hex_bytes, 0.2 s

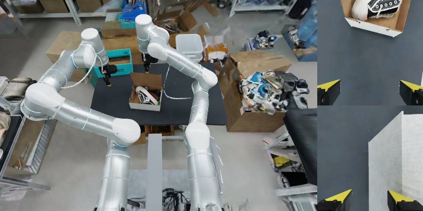R -109 967 942, 0 100 0, -13 0 -99, 50. L -409 996 857, 0 100 0, 12 0 -99, 85. Camera 1266, -2 85 53, 100 2 0

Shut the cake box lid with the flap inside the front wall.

7F888C82D8008008006B080080080080080080000E
